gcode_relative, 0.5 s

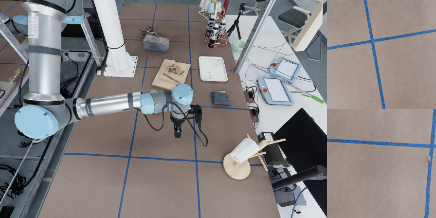R 457 -707 224, -2 10 -100, 4 -99 -10, 88. L 461 783 278, 6 -5 -100, -20 -98 4, 75. Camera 409 -1132 990, -2 57 -82, 100 5 0

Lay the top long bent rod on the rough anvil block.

T2 G91 G1 X-6.7 Y-140.8 Z-25.3 A0.5 B0.9 C1.4 S29.5
